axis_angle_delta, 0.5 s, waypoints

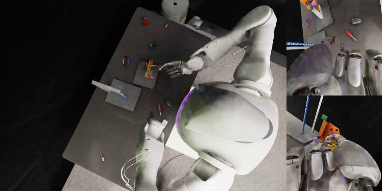R 364 -167 164, 77 61 20, 2 -34 94, 17, tips -49 -74 197, -47 -98 196, -29 -70 100, -9 -76 95, 8 -85 85. L 281 101 129, 8 -78 -63, -40 55 -73, 22, tips -45 81 193, -42 110 192, -23 78 97, -4 79 90, 17 85 83. Camera 347 107 1089, 4 -9 -100, -90 -44 0

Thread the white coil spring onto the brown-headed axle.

right position: 0.8 0.1 -0.1; rotation: -0.65 -0.04 0.76 0.1; gripper: 0.0
left position: 0.0 0.0 0.0; rotation: -0.56 -0.39 -0.73 0.1; gripper: 2.5; thumb: 0.0 0.1 0.0; index: 0.0 -0.1 0.0; middle: 0.0 0.0 0.0
